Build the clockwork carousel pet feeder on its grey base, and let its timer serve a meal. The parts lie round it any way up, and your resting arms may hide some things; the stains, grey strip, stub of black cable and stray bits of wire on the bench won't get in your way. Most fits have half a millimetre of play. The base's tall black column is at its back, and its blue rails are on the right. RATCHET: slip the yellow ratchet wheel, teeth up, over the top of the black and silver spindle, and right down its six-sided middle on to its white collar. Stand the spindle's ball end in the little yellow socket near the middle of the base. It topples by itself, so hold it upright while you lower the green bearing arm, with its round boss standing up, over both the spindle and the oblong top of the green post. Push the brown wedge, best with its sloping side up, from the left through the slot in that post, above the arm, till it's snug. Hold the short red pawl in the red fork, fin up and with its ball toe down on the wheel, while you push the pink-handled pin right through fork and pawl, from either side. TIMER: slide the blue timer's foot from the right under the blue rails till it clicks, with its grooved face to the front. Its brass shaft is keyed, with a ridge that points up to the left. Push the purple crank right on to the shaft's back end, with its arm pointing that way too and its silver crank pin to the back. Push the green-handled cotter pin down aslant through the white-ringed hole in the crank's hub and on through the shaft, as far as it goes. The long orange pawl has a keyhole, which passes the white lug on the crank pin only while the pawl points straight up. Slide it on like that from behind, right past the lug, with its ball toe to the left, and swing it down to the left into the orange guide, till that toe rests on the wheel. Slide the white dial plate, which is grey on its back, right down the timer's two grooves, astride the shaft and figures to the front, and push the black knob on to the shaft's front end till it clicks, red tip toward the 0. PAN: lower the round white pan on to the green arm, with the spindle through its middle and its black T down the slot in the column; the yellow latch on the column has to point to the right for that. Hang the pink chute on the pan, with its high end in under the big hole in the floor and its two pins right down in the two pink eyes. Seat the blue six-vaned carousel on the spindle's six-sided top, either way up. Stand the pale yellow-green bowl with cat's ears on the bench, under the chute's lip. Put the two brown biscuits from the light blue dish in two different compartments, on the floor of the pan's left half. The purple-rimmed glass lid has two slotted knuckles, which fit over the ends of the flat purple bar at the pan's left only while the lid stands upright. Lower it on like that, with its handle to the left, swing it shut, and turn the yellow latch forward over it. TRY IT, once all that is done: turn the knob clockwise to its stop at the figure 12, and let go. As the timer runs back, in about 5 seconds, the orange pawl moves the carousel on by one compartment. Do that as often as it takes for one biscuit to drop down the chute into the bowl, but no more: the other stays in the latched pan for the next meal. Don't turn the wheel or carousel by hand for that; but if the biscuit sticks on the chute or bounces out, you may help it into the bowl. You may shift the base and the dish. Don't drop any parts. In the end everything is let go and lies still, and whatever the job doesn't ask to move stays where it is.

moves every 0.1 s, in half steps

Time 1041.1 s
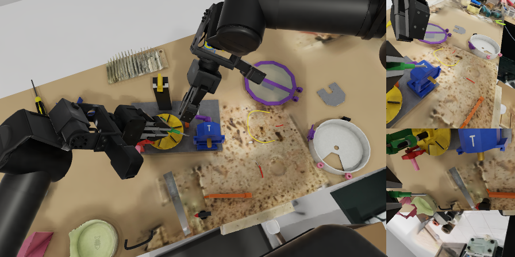C569 R495643313460568438514438423020e579573313 L483646307569568524456566439011e415621219

hold
hold
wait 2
R508524528492516498500 L502516513491488501491
R516546555487532494500 L504532528484476503491
R533566575480546490500 L512560542482474505491
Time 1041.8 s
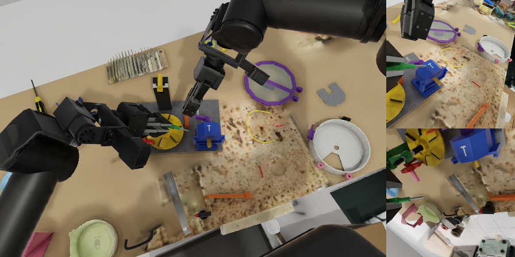C569 R497648320452565441501433426020e580577313 L484650311565571527462561430011e417622220

R540568581476552488500 L516580555480472504491
R552566583474554488500 L521590559480472502491
R558558577474554490500 L523590555482474503491
R566548571474554490500 L524576537484478503491
R573540569472552489500 L527560521485480502491
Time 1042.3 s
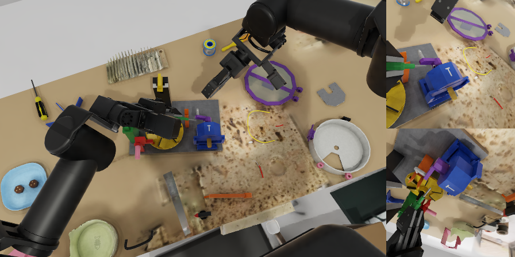C569 R511661340433558454464420453020e582588312 L489670325556577529479548415011e427628228

R578526564474552490500 L517532507491488501491
R581520557474552490500 L506512500
R576506545476544495500 L498504499
R566500535483536495500
R536500520490520497500
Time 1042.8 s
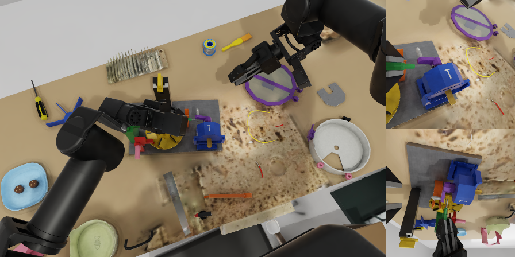C569 R529664352422555471446417487020e586592311 L491672325555578529482545413011e429629229

R510500507498506499500
R497502497
R494500498
hold
hold
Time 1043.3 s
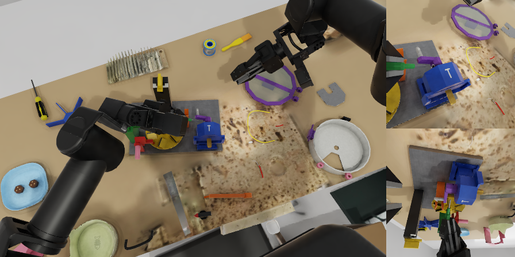C569 R530664352422555472446417488020e586592311 L491672325555578529482545413011e429629229

hold
hold
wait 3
L504502501
L508506500499500497491
L515508500
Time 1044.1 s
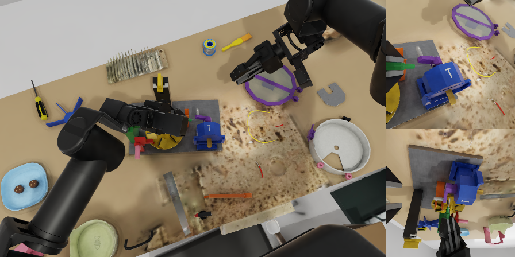C569 R529664352422555471446417488020e586593311 L491673325555578529482545412011e430629229

L519508500
L519506500
L516506501
L516506501
L516506501
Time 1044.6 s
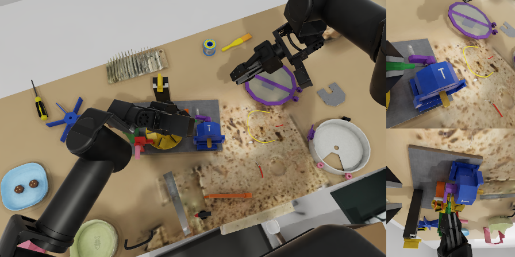C569 R529664352422555471446417488020e586593311 L495675325556578529482545412011e431630230

L510504501
L504500501
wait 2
L504502501
L508502500501500498491
L506502500
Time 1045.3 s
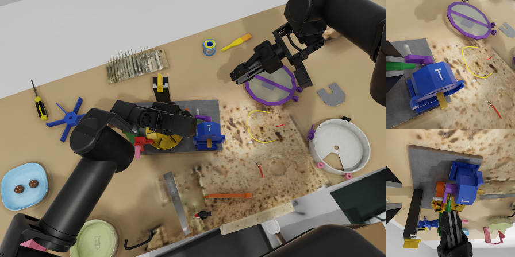C569 R529664352422555471446417488020e586593311 L496676325556577529483545412011e432631231

L504502499
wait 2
L510502501500502500509
L515506500
L516508501
L516506503
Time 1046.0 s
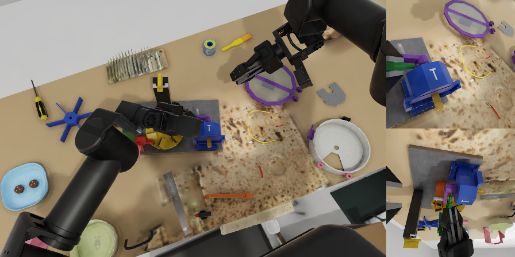C569 R529664352422555471446417488021e586593311 L499677326556577529482545413011e434631231

L514506502
L512506502
L506502500
hold
hold
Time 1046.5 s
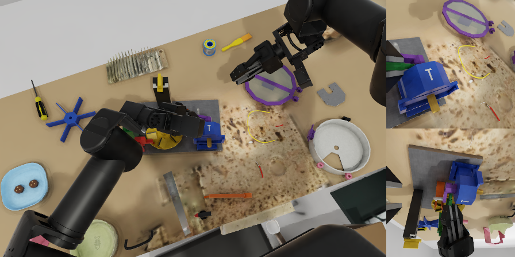C569 R529664352422555471446417488021e586593311 L501678326556577529482545413011e435632232

hold
R500500500500500500479 L503500499501500498515
R500500500500500500479 L502500501501500498515
R500500500500500500490 L500500500500500500510
hold
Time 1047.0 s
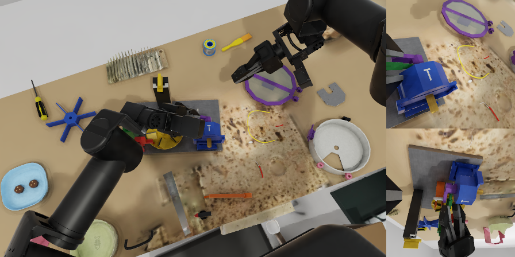C569 R529664352422555471446417488000e586593311 L501678326557577529483546413024e434632232

hold
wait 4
L489486496
L478472491
L466456487
L462448486
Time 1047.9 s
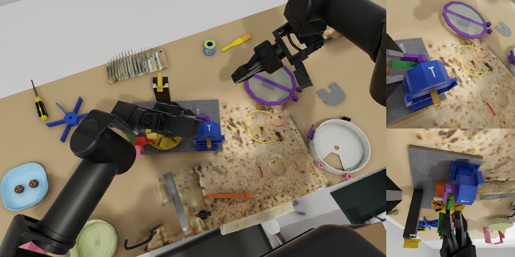C569 R529664352422555471446417488000e587591311 L497672323557577528482545412025e430630229

R511474491515486492500 L450438491
R522446484528474484500 L440432496
R518426474537468482500 L416432493
R512436455540462479500 L402436486
R503454436540458479500 L407468483
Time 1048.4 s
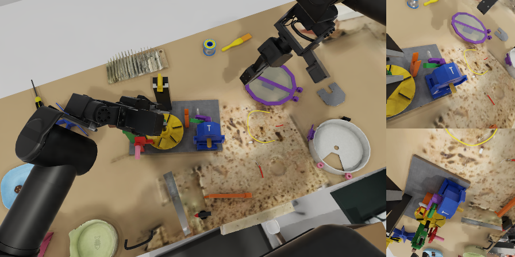C569 R534654344442577472440437451000e603580308 L478658319557577528482545413025e420624224

R497472428543460478500 L426496483
R489496415541460477500 L460508487
R486510410541460477500 L485506495
R479532406539458476500
R479546406539458476500
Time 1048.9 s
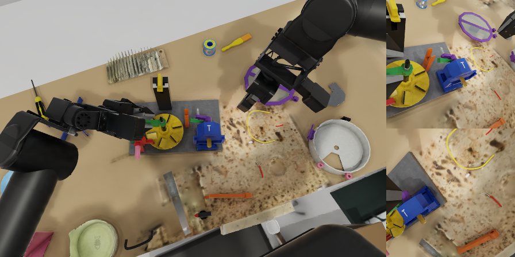C569 R532658324470595491454477414000e609576306 L471658317556577529482545413025e417622220

R472564408539458475500
R470578409537460474500
R467596417536460473500
R468604429535460475500
R470606447531464476500
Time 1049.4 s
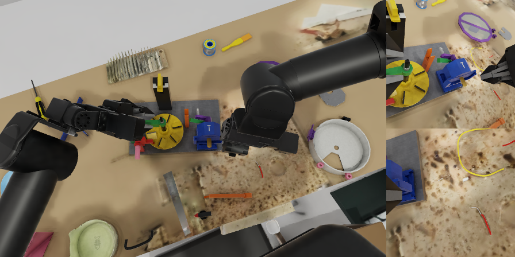C569 R523680306491597521486520403000e590584311 L471658317557577529482545413025e417622220

R475604461528468477500e393580502
R483592482522476484500e421576492
R487582488512484487500
R496564505507494492500
R500554508
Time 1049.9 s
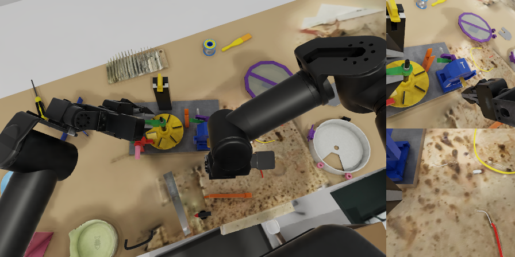C569 R519700304498594534504534406000e572598310 L471658317557577529482545413025e417622220

R504530508
R503510499
hold
hold
R500502506
R500504513
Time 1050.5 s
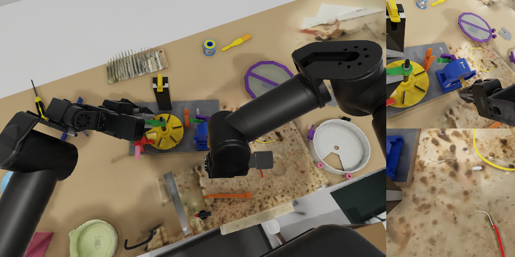C569 R519703305498594534504534406000e572599310 L471658317557577529482545413025e417622220

R502504515
R502502515
R503500518500498500500
R503498518
R509498526501494498500
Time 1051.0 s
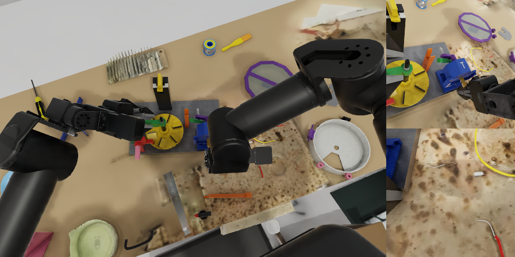C569 R519704308497595532506532406000e572598310 L471658317557577529482545413025e417622220

R511498533501490498500
R512496543504490499500
R512496550506490500500
R512496548504488499500
R512496548504490499500
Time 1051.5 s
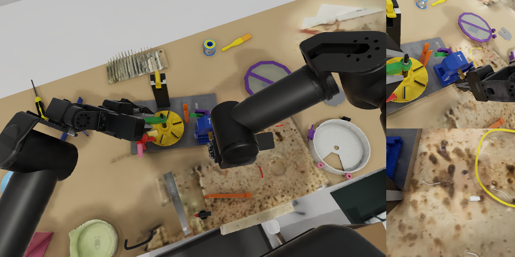C569 R520704314494595531517532407000e573595311 L471658317557577529482545413025e417622220

R512496548506490500500
R510496547504490501500
R508496549504490501500
R508496549504490499500
R508496549504490499500
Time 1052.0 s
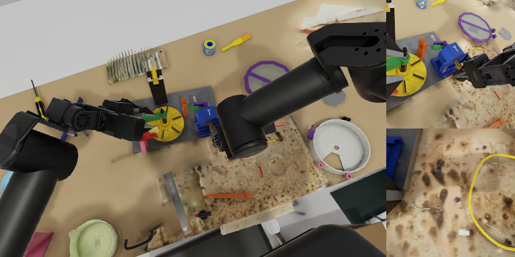C569 R521704321490595530526531409000e575591312 L471658317557577529482545413025e417622220

R507496550506490500500
R500500500500500500500
R500500500500500500500
R496504499498492499500
R501500496
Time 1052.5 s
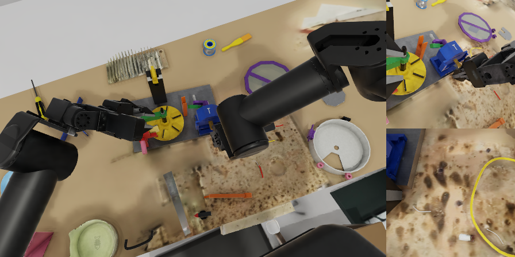C569 R520704321489595529529530409000e575590312 L471658317557577529482545413025e417622220

R502500494
hold
hold
R504496499502506501500
R508492502506512500500
R505492504506510500500
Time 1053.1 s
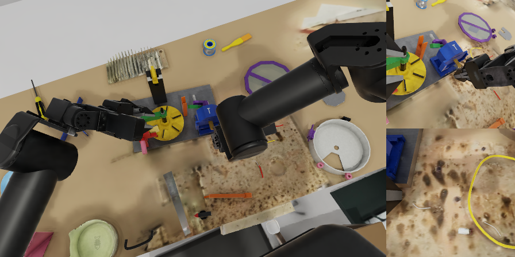C569 R521703321491594532525533409000e575591312 L471658317557577529482546413025e417622220

R503492503504508501500
R503496509
R501498511
R500500513500498500500
R500498515
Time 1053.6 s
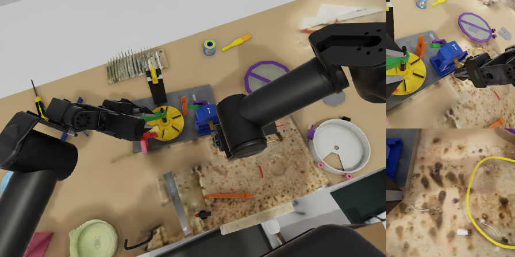C569 R522703322491594532524533409000e576591312 L471658317557577529482546413025e417622220

R500498519502496501500
R499498523502494501500
R502498526502494501500
R501494532504494501500
R499492537504494501500
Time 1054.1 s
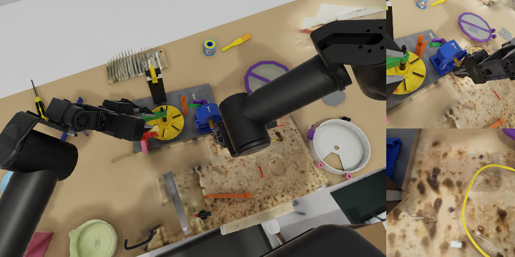C569 R522704325490595530530532410000e576589312 L471658317557577529482546413025e417622220

R498492539504494501500
R498492539506494502500
R499492537506494502500
R499492537504494501500
R498490539504496501500
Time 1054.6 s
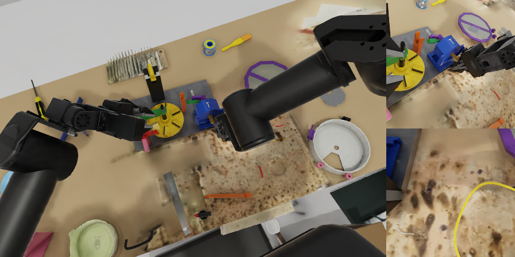C569 R522704330488595529535531412000e576587313 L471658317557577529482546413025e417622220

R496490532506498502500
R497492522506500502500
R497494516
R497494516
R497494516
R497494516
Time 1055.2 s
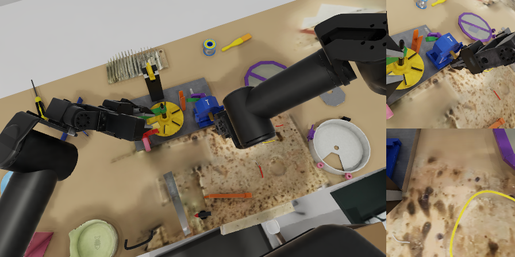C569 R522703332488595530536532412000e576586313 L471658317557577529482546413025e417622220

R498494512
R498494508
R498496506
R498496506
R499496504
R499498504
R499498504
R499498504
R499498504
R499498504
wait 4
R504494489
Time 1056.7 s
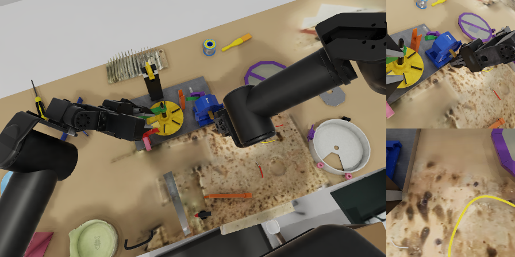C569 R522703333487594532535534413000e577586313 L471658317557577529482546413025e417622220

R510488476
R520476464
R526470456
R516482469
R506498481
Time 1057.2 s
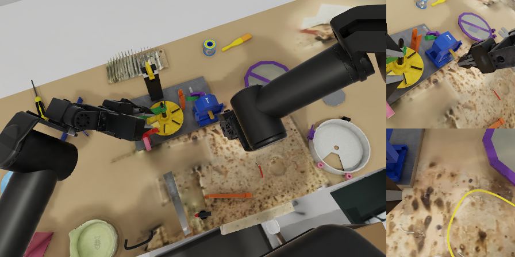C569 R525697329486593533535536413000e581582313 L471658317557577529482546413025e417622220

R505504485
R505504485
R505506485
R505506485
R505506485
R505506485
R505506485
R504506489
R502504492
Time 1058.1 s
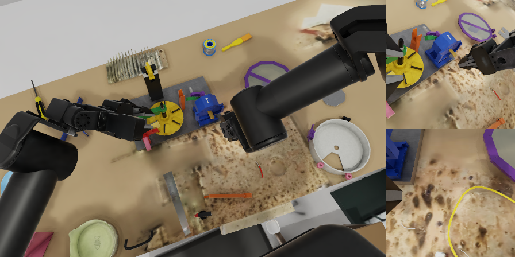C569 R525697328487594532535535413000e581583313 L471658317557577529482546413025e417622219

R502502494
R501502496
R501502496
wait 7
R499482483501518498532 L469492507506496487500
R497462468501538496532 L435484513510490474500
R477450440502540494523 L394482517511484470500
R476468457502522494506 L432490510505490483500
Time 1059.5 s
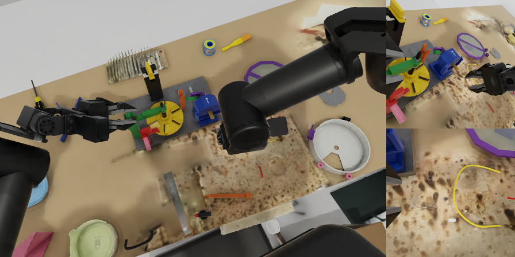C569 R525690319499594534516534407031e577585313 L459654320567565537495554416025e415622216

R472468443499520491500 L423490512505490483500
R481462414497530484500 L409476518510492476500
R464462393493526481500 L378478523508488480500
R470474394490518478500 L404478520505494489500
R476480396488512477500 L423482518
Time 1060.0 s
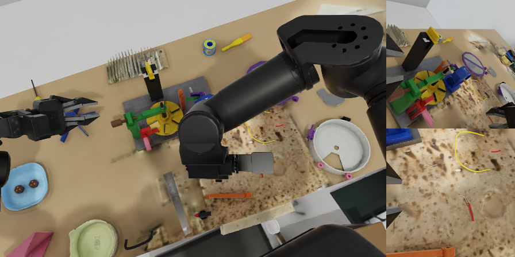C569 R520682293522594524501524403031e559587310 L436650322573552544508558419025e415620220

R482496396482508476500e428526475 L462484513
R487508395474504475500e436550470 L489490509
R498534420468498482500 L501496503
R509550452470494489500
R508534482483498493500
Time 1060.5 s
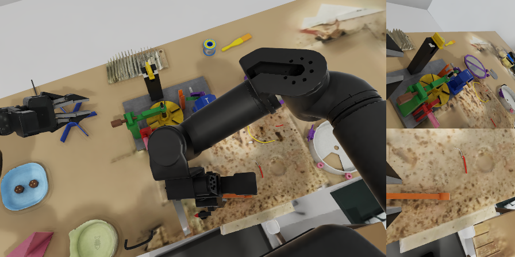C569 R520688273539592502503501400031e547597305 L432649324573552545508558419025e416618223

R500510494e502524494
R496500501e504510499
hold
hold
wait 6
R504514501
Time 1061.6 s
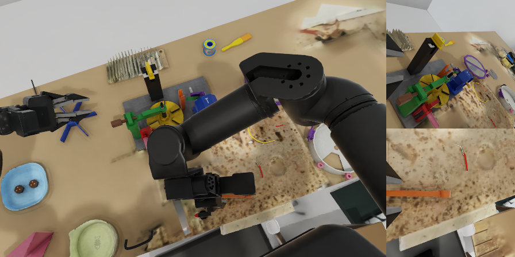C569 R520689273539592502503500400031e548600304 L432649324573552545508558419025e416618224

R509526505
R516534503
R516536501499502502500
R516536497e521540492
R516536495
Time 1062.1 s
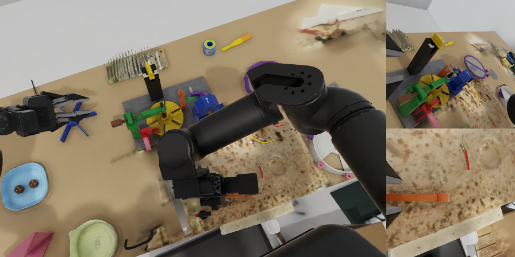C569 R523697274538592502503501400031e551607303 L432649324573552545508558419025e416618224

R513530493
R509520497
R504510499
R503504499
hold
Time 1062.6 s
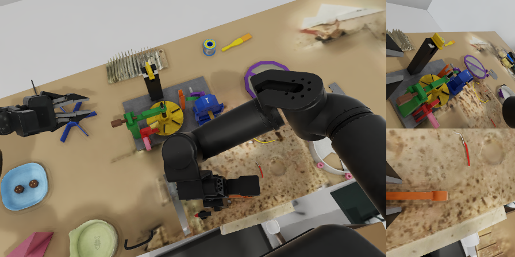C569 R525701274538592501503500400031e553610302 L432649324573552545508558419025e416618224

hold
R500500500500500500469
R500500500500500500469
R500500500500500500482
R500500500501500498490
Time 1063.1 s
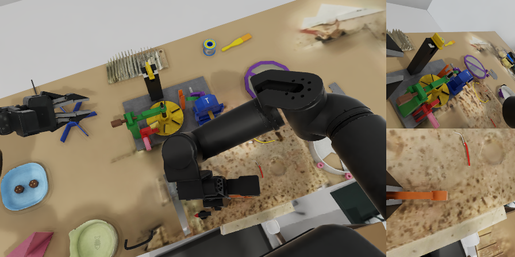C569 R525701274538592501502500400010e553610302 L432649324573552545508558419025e416618224

R500500500501500498490
R500500500500500500490
hold
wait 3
R500484500
R500468500
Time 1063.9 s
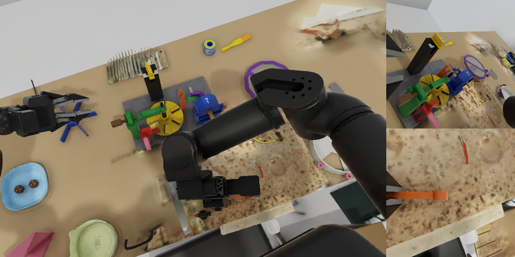C569 R525699273539592500502500400010e553609302 L432649324573552545508558419025e416618224

R499448504
R501434504
R500458506
R500488506
hold
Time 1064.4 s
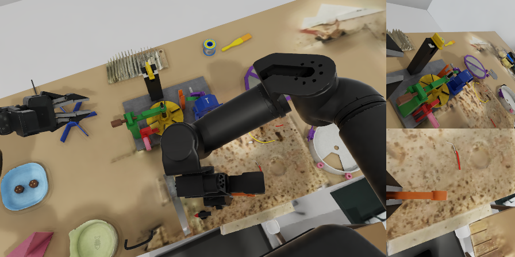C569 R525690274539592501502500400010e556602306 L432649324573552545508558419025e416618224

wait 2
R517466518497496516490
R535434534494492532490
R530416564493494537490
R517414579492492539490
R501420597494494540490
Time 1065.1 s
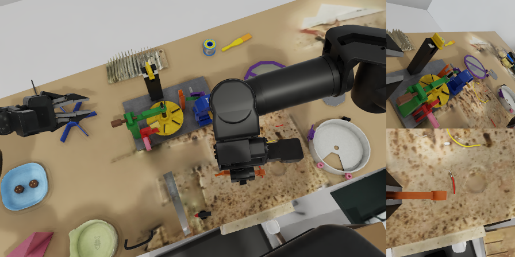C569 R531674288512599497510496401010e582596311 L432649324573552545508558419025e416618224

R492428598493496537490
R482434603493496536490
R477428621494492538490e597424486
R469420645495490542490e600416481
R461410666493488548490e598416476
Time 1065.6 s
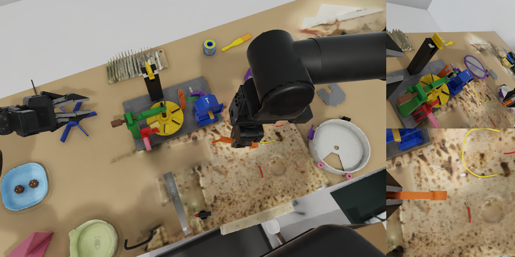C569 R527665307488599492511493401010e598587309 L432649324573552545508558419025e416618224

R457410677493484550490e583432476
R458412682495480551490e561454479
R459428678496480547490e531480489
R463454660496486541490e498504499
R456490627493494536490
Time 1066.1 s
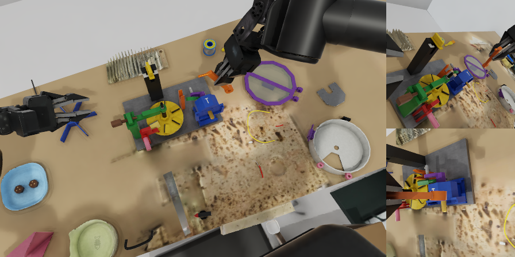C569 R514650345452586483526495403010e604583307 L432649324573552545508558419025e416618224

R438508604490494539490
R427532586490494545490
R422554570489494549490
R433578525487494542490
R447584496489496534490
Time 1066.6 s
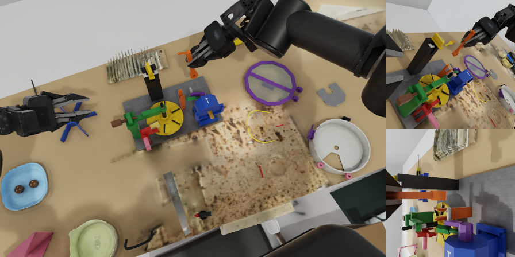C569 R496660361424559472535500406010e586599310 L432649324573552545508558419025e416618224

R472554489493498517490
R491522495
hold
hold
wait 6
R503504490499498502490
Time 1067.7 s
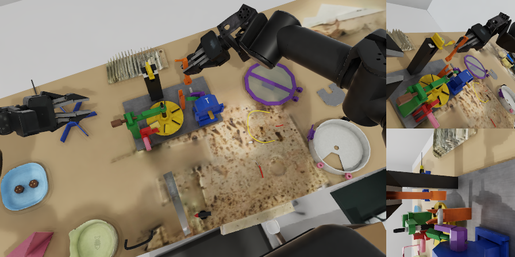C569 R493664359422555470535500406010e581605308 L432649324573552545508558419025e416618224

R505510483499496504490
R506510487
R505506497
hold
hold
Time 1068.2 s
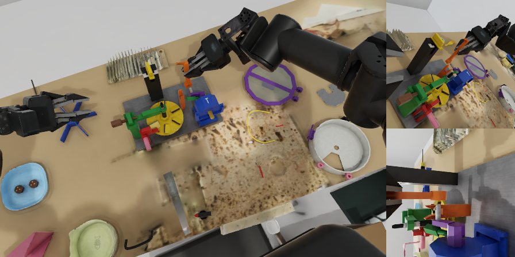C569 R494665358421553469537500407010e582606308 L432649324573552545508558419025e416618224

hold
hold
R501502496
R502502494
R507502492
R510502488
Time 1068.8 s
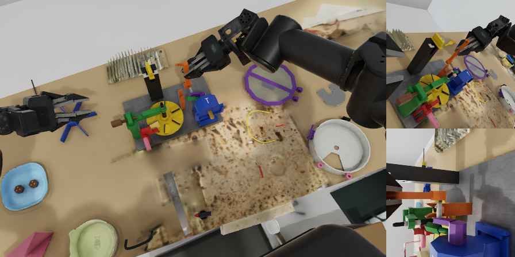C569 R494665357421553469537500407010e584605308 L432649324573552545508558419025e416618224

R509504486
R507504485
R505504491
R504502495
hold
